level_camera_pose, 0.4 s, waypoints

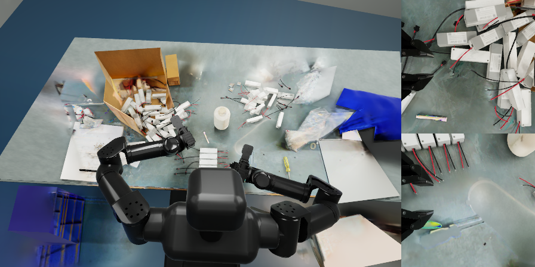R 220 1149 242, 11 95 28, 94 0 -34, 44. L -82 1124 377, -10 98 18, 86 0 51, 29. Camera 1213, 1 93 36, 100 -1 0
R555787311511595528594500466044 L480781344490598518586500551029

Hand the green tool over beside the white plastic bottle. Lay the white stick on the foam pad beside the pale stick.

R567789297514595528590500456044 L512791356493598519593500537030
